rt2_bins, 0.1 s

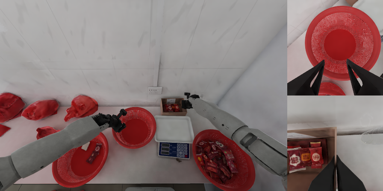R 729 -300 113, 40 1 -92, -4 -100 -3, 3. L 517 218 190, 35 -35 -87, -71 -71 0, 61. Base. Camera 159 61 912, 66 0 -75, 0 -100 0

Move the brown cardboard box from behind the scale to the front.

0 129 125 139 128 128 126 255 128 128 128 128 128 128 83 128 128 128
